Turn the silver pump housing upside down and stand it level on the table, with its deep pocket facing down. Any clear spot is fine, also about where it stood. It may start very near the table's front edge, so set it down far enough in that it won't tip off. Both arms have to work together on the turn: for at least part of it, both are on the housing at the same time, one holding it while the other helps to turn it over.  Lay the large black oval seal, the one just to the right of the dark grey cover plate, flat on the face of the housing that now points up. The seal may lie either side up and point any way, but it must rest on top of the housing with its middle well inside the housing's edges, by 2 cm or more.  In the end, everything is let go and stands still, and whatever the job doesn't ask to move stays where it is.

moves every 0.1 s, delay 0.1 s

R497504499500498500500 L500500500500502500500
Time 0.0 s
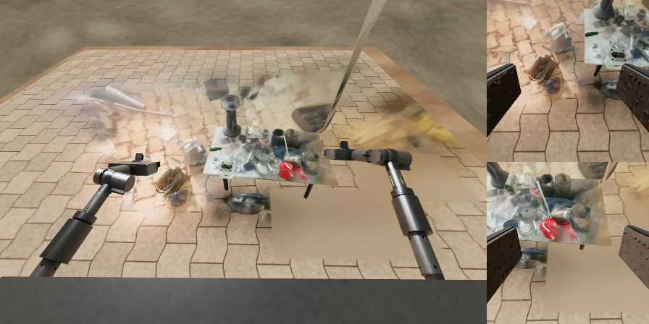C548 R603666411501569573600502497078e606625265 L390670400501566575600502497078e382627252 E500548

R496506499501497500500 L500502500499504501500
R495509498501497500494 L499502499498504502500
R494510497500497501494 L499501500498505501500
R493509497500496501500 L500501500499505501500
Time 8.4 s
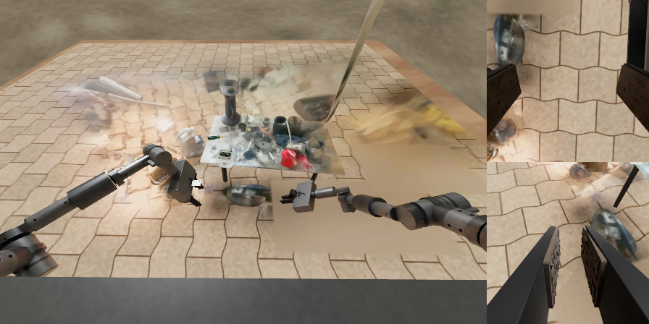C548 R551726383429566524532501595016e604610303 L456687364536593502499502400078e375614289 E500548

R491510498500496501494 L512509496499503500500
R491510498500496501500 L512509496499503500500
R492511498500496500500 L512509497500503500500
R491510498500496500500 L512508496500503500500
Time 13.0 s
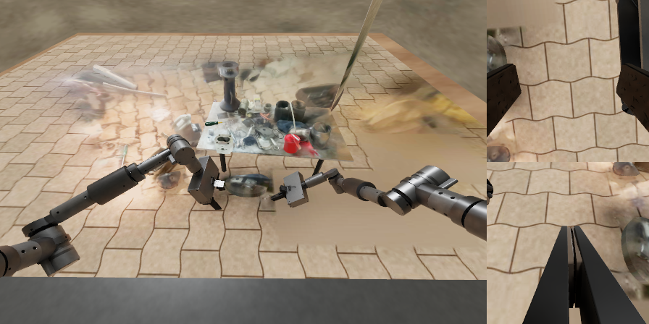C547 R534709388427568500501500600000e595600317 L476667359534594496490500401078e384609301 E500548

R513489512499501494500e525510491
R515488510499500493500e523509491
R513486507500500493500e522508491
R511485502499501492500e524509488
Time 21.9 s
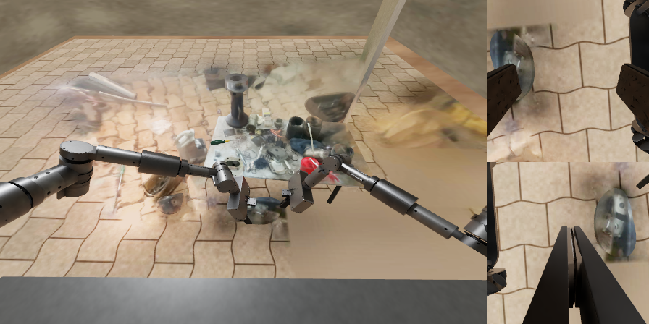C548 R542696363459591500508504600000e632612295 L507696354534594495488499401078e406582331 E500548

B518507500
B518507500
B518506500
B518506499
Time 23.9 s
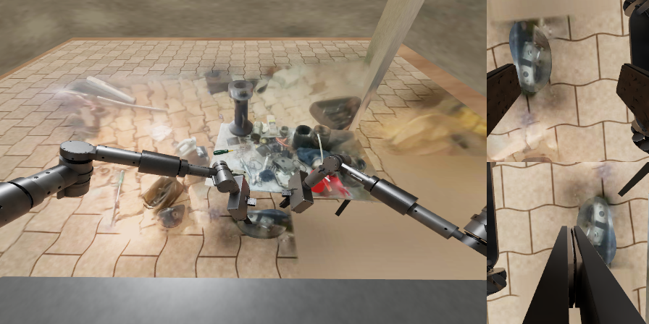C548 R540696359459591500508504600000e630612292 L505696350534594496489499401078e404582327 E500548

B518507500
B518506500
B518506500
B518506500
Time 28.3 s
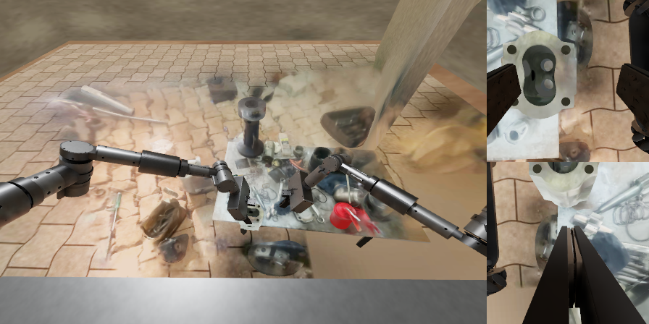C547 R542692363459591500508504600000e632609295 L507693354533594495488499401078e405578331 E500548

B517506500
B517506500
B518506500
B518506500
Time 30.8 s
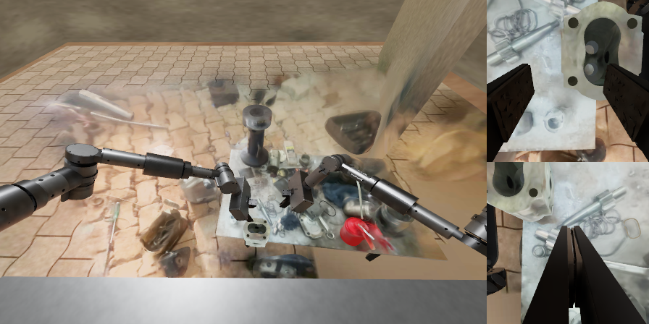C547 R542692361459591500508503600000e631609293 L508696353533594496488500401056e408581328 E500548

R502501500 L505511500
R502502500 L506512498
R502501500 L504508499
R502501501 L504508499
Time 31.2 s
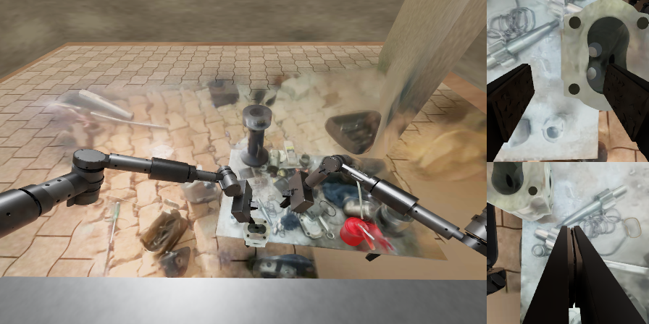C547 R542693361459591500508503600000e632609293 L510700353533594496488500401056e412583326 E500548

R502501501 L505511499
L505512498
R501501500 L504511498
L504508499
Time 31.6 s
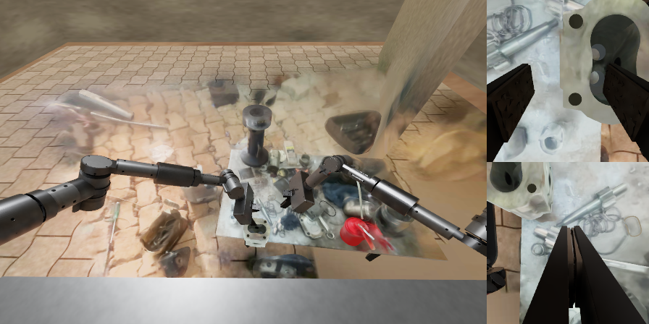C547 R543693361459591500508503600000e632609293 L512705353533594496488500401056e416586323 E500548

L504507499
R501501500 L503507499
L503507499
R501501500 L503507499
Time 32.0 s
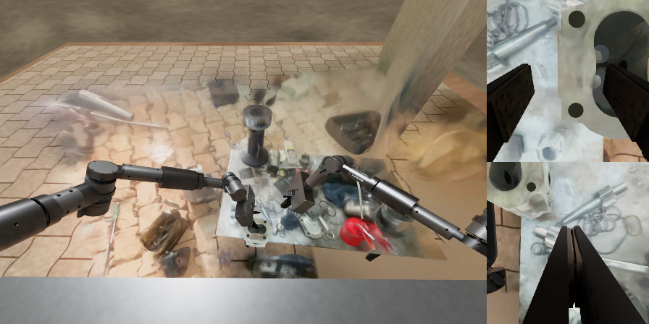C547 R543694361459591500508503600000e632609292 L513708353533594496488500401056e419588321 E500548

L503506499
R501501500 L502505499
L502505499
R501500500 L502504499
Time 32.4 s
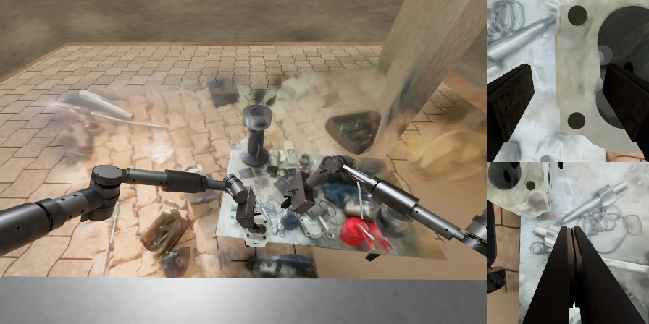C547 R543694361459591500508503600000e632609292 L513711352533594496488500401056e421589319 E500548

L502503499
R501501500 L501503500
L502504500
R501500500 L502504499
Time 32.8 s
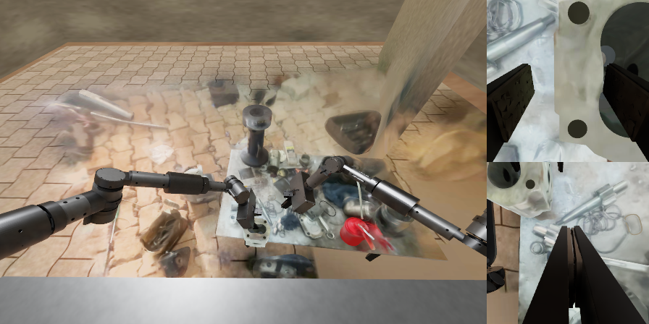C547 R544694361459591500508503600000e632609292 L514713352533594496488500401056e423590318 E500548

R501500501 L502504499
R501501500 L502504500
L502503499
R501501500 L501503499
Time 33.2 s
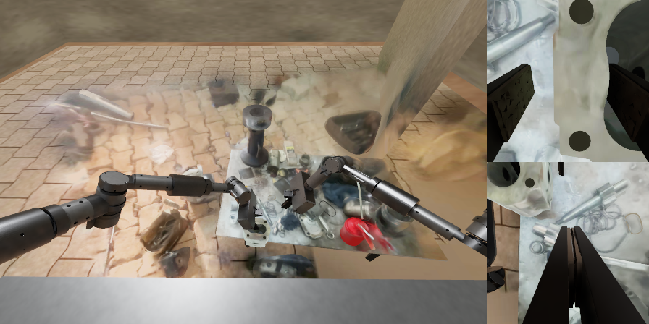C547 R544694361459591500508503600000e632609292 L515714352533594496488500401056e425591316 E500548

L501502499
L501502500
L501503500
L501502499
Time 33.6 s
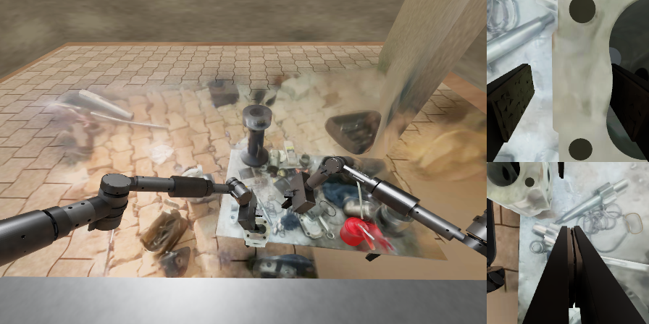C547 R544695361459591500508503600000e632609292 L515715352533594496488500401056e426592315 E500548

hold
L500500500500500500460
L500499500500500500460
L500499500500500500464
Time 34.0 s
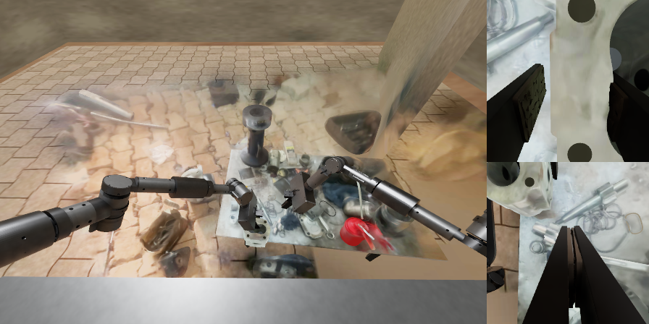C547 R544695361459591500508503600000e632609292 L515716351533594496487500401024e427592315 E500548

L500500500499500500477
L500500500499500500477
L501500500500500500477
hold
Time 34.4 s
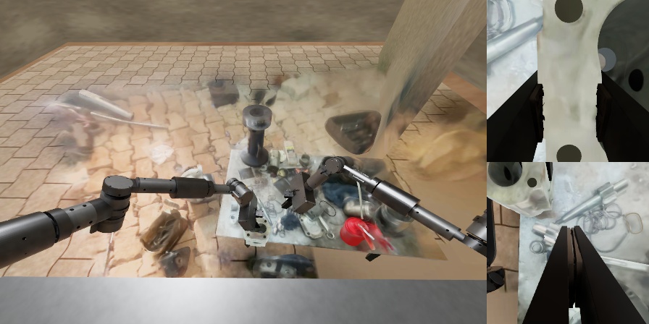C547 R544695361459591500508503600000e632609292 L516716351533594495488499401024e428592314 E500548

hold
hold
hold
L500496501
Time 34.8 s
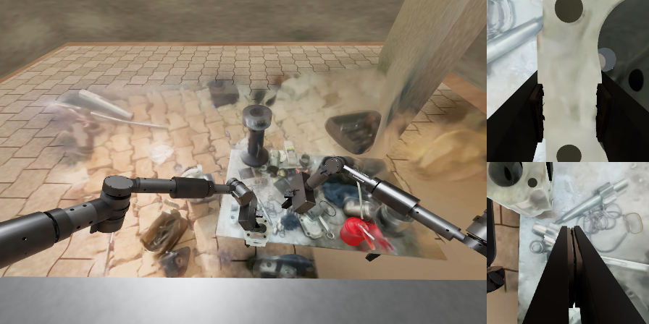C547 R544695361459591500508503600000e632609292 L516716352533594495488499401024e427592315 E500548

L500493502
L500490503
R500500500 L501486505
L500485505
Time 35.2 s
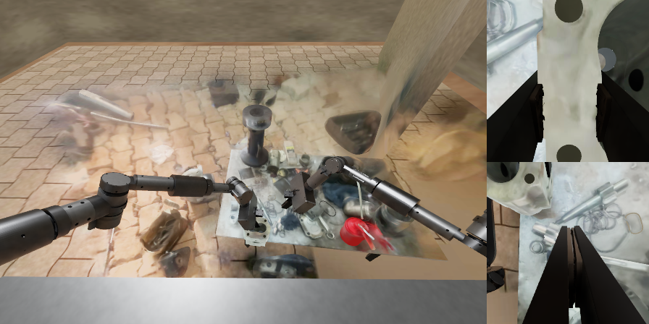C547 R544695361459591500508503600000e632609292 L515713352533594495487499401024e425591317 E500548

L500490504
R499503500 L500491506502500500490
R498505500 L500489507503500500490
R498506500 L500487508503499499490
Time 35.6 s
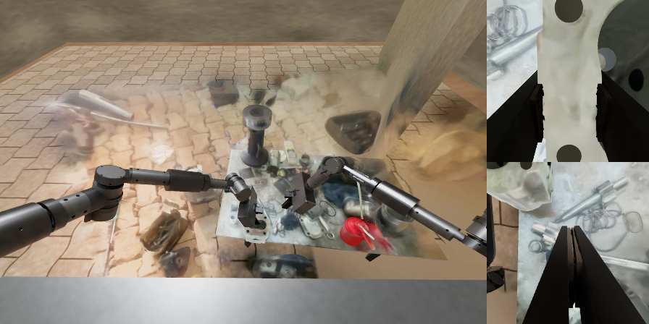C547 R544696361459591500508503600000e632610292 L515708354533594497487501401024e422588320 E500548

R498503500 L500491506
R496506500 L499495507504500500490
R495511500 L499495509506500500490
R494512499 L498494511506500499490
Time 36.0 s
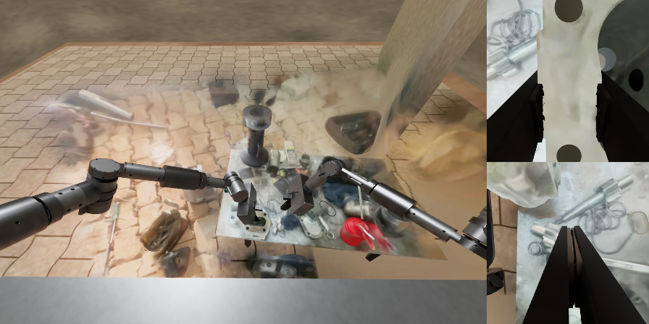C547 R543699361459591500508504600000e630610292 L514706356533594503488507401024e419585323 E500548

R493512499 L498495511507499499490
R494512500 L498496511507499499490
R494512500 L498496510507500499490
R495509500 L499497508505500500490
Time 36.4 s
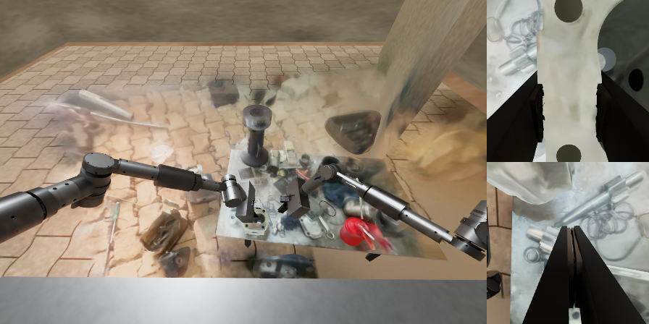C547 R541705361459591500508504600000e626612292 L513705360534593512490517402024e416584325 E500548

R494508500 L499497508505500500490
R492509500 L500496509506499499490
R490510500 L498496511507500499490
R493507500 L499498507505500500490
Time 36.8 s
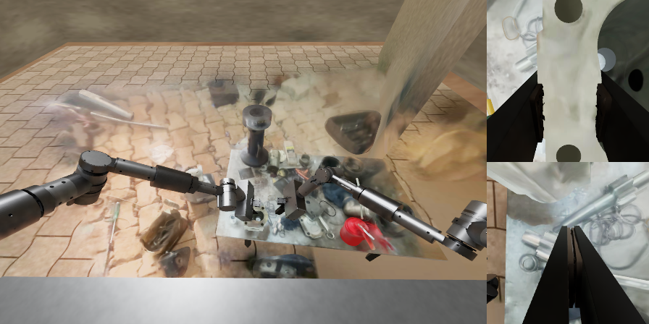C547 R538709361459591500508504600000e623613293 L512704364535591520491525404024e414583325 E500548

R492505500 L499498507505500500490
R489506501 L499497508506500499490
R487506500 L499497509507499499490
R491503500 L498498507505499499490
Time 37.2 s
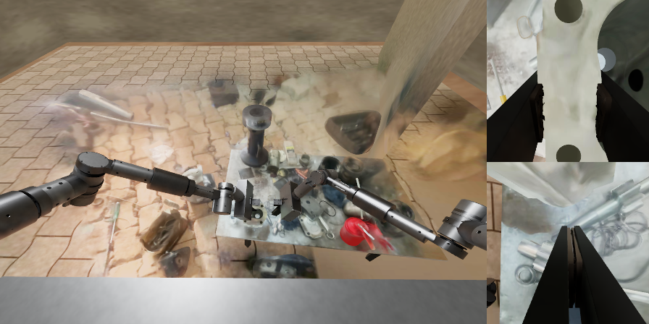C547 R534712361459591500508504600000e618613294 L511703367535589529492533406024e411585325 E500548

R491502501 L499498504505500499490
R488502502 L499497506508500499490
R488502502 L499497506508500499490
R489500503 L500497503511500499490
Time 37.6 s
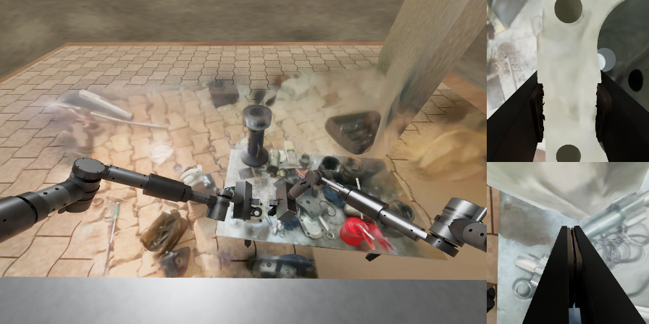C547 R529713362459591500508504600000e615613295 L511702369537585537493542410024e408589322 E500548

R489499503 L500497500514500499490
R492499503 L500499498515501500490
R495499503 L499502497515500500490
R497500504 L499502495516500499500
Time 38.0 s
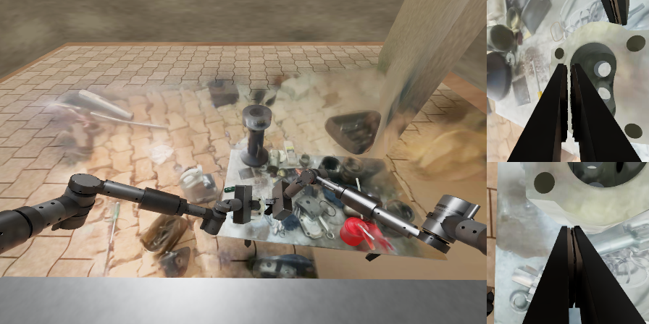C547 R527713363459591500508504600000e611613296 L512700370539574555494562422000e405597315 E500548

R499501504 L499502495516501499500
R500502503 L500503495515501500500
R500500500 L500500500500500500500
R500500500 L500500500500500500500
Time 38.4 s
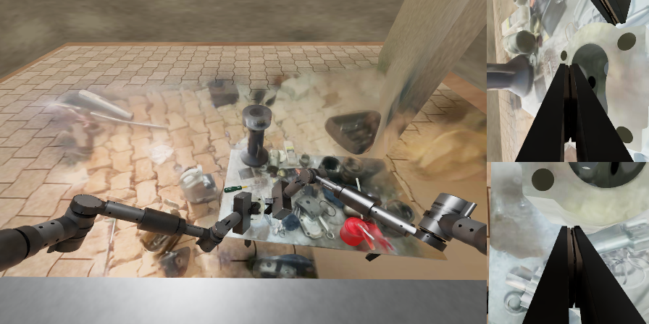C547 R527714364460592500508504600000e610612297 L512702367540565564495571430000e405603309 E500548

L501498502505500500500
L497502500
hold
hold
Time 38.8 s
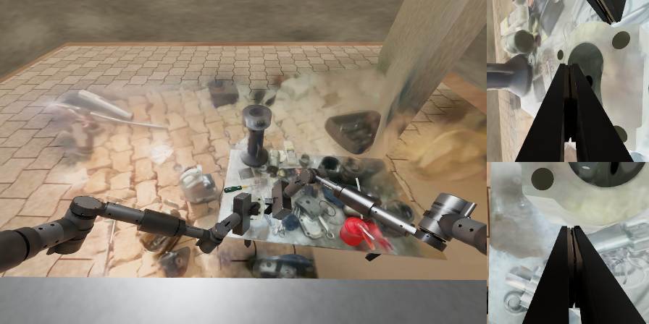C547 R527713364460591500508504600000e610612297 L511701369540562567495575434000e405604308 E500548

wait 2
R502498500 L500499500498500500514
R505497500 L499498499496500500505
R509495499 L499497498493500500504
R511493499 L497497499490500501505
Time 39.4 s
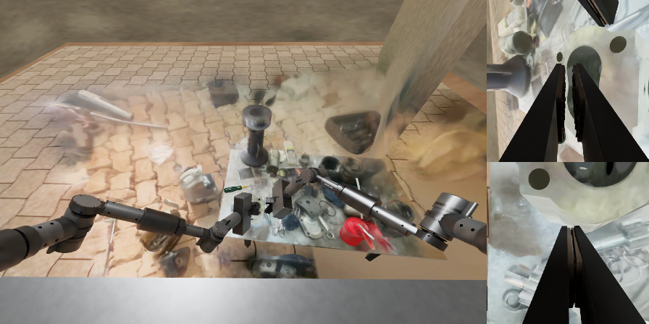C547 R528712365459591500508503600000e612612297 L511701368539566564495571430009e404602310 E500548

R512493499 L497496499490500501500
R511493499 L497496499490499500508
R511492498 L497496499490499500509
R511491498 L497496498490500501500
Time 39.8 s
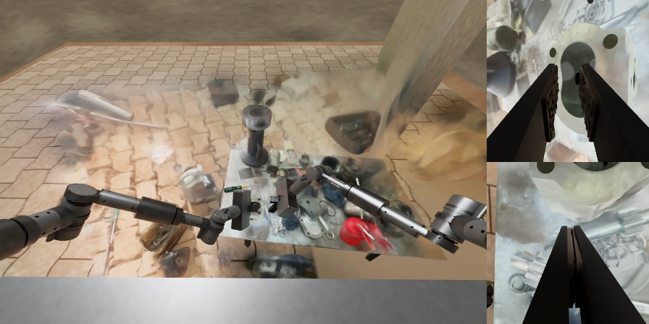C547 R532709364459591500508503600000e617612296 L510700367538576553494559420018e402597315 E500548

R510492499 L497496498491500501500
R509492499 L497496499491500500509
R509491498 L497497498490500500509
R510491498 L497497499490499500500
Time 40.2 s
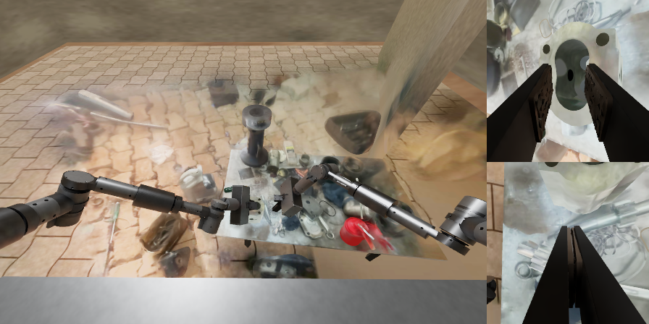C547 R536705363459591500508503600000e622612295 L508698366537583542494547412027e401592320 E500548

R509491499 L498496499491500500500
R505495499 L499498499495500500500
R504496499 L499498499496499500510
R506494499 L498498497494500500510
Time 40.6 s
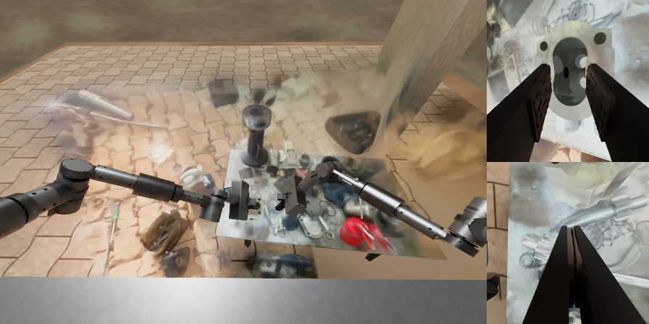C547 R539702363459591500508503600000e625611294 L507698365536587534494539408034e402587324 E500548

R506493499 L498498498493500500500
R506494499 L498498499494500500500
R505495499 L499498498494500500500
R505496499 L499499498495500500500
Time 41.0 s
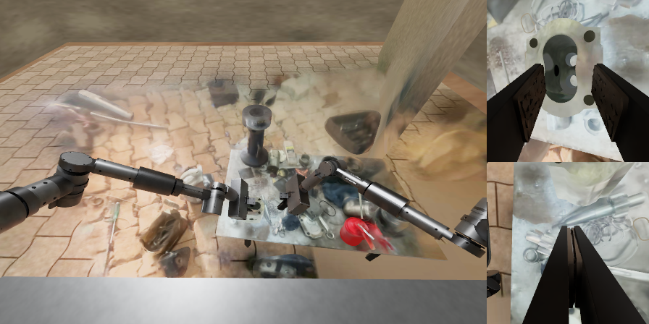C547 R541699362459591500508503600000e628610293 L506698364536590525494530405036e402584326 E500548

R504496499 L499498499496500500500
R503496499 L499498499496500500509
R503497500 L499498498495499500509
R503497500 L499499498494500500500
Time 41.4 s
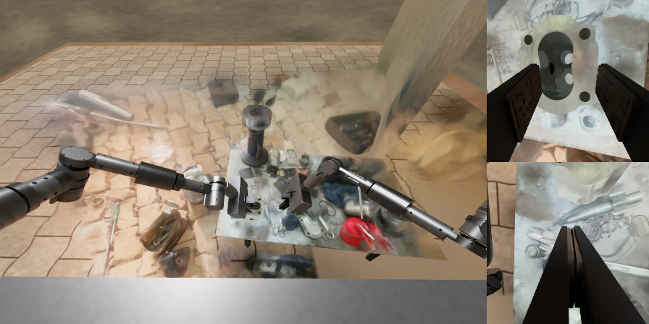C547 R542698362459591500508503600000e630610293 L506698364536591520494524403045e403581328 E500548

R503497499 L499499499495500500500
R503497499 L499498498495499500500
R503497499 L498498498495500500500
R503497500 L499498498495500500500
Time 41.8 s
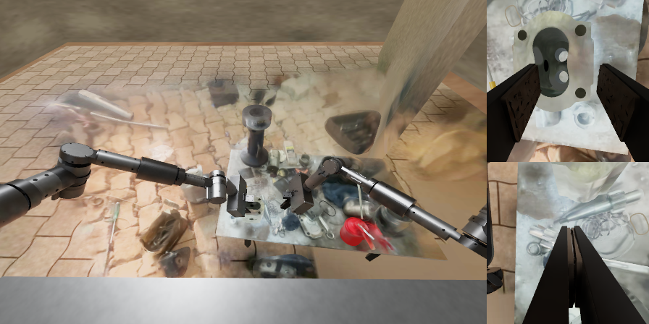C547 R544697362459591500508503600000e631610292 L505698363535593513493517402045e404580328 E500548

R503497500 L499498498495500500500
R502497499 L499498498494500500509
R502498499 L498498497492499500509
R502498500 L498498496491499500500
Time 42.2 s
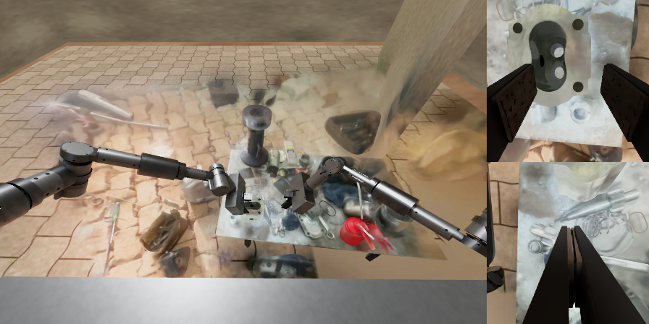C547 R545696362459591500508503600000e632609292 L503697363534594505494508401054e405579329 E500548

L500498497494500499500
L501498498496500499500
L499498498496500500500
L500498499
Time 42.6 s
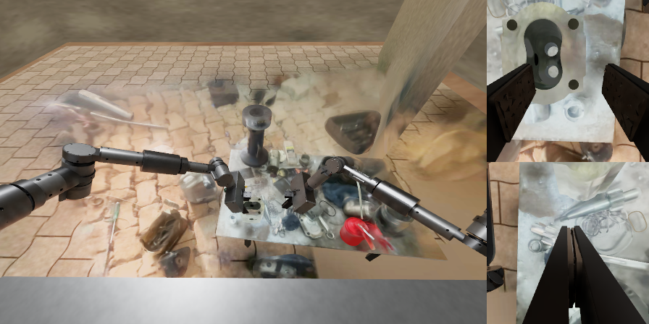C547 R545695362459591500508503600000e632609292 L502697363534594499494501400054e406580328 E500548

L501499500
L502499499
L501499499
hold
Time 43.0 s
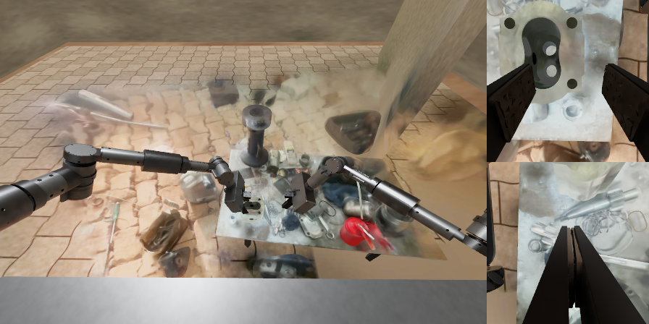C547 R545695362459591500508503600000e632609292 L503697363534594498494500400054e407580328 E500548

hold
L502501499
L502503499
L503507498
L504511497
L504509497
L504509498
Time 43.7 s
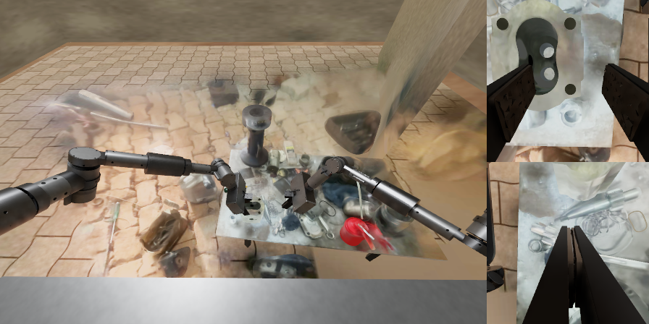C547 R545695362459591500508503600000e632609292 L504700362534594498494500400054e410582326 E500548

L505511499
L505512498
L504511498
L503508498
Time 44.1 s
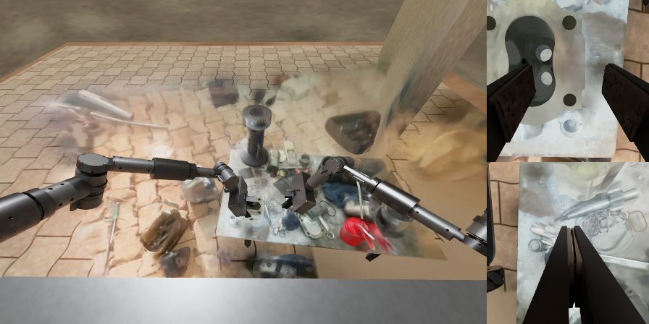C547 R545695362459591500508503600000e632609292 L506705362534594498494500400054e414585324 E500548

L503507498
L503508499
L503507499
L503506499
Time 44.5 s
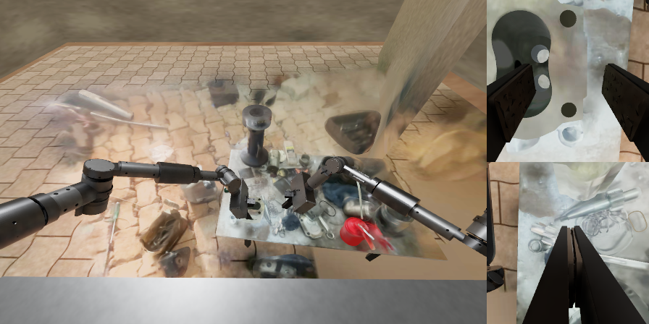C547 R545695362459591500508503600000e632609292 L507708361533594498493500400054e417587322 E500548

L503506499
L502506499
L502505499
L502504500
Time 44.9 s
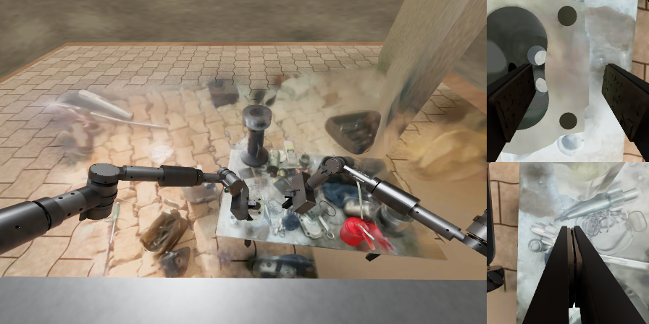C547 R545695362459591500508503600000e632609292 L507711361533594498493500400054e420589320 E500548

L502503500
L502503499
L502504499
L502504499
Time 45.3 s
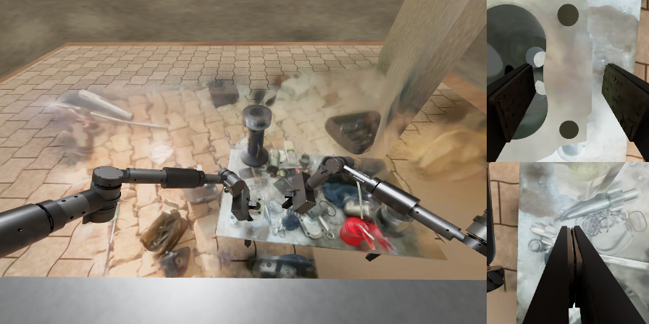C547 R545695362459591500508503600000e632609292 L508712362533594498493500400054e422590319 E500548

L502503499
L502503500
L502504500
L502504499
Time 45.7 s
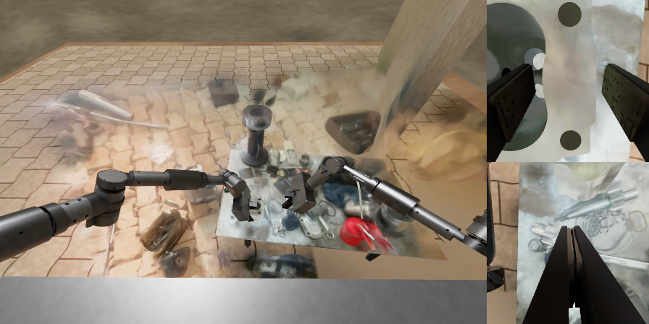C547 R545695362459591500508503600000e632609292 L509714362534594498493500400054e424591317 E500548

L501502499
L501502500
L501503500
L501501499
